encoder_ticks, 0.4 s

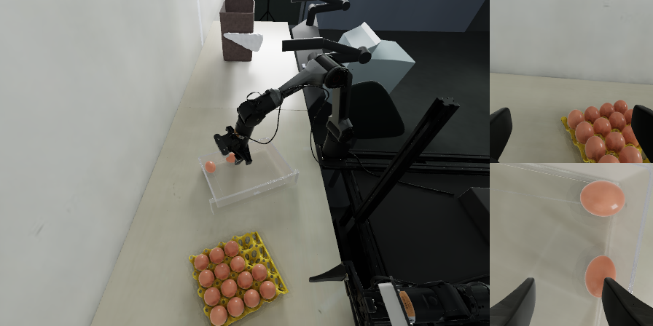R joints 22 110 -77 -14 51 -4, 397 -193 109, 25 -12 -96, 50 -83 23, 52. L joints 6 1 1 -1 10 -3, 185 309 224, 99 8 -12, 9 -99 5, 98. Camera 330 399 736, 3 -66 -75, -100 -5 0
2299,3295,1169,1892,2627,2005,52,2117,2061,2055,2031,2160,2020,98

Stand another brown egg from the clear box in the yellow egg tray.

2250,3389,1044,1900,2761,1980,52,2117,2061,2055,2031,2160,2020,98
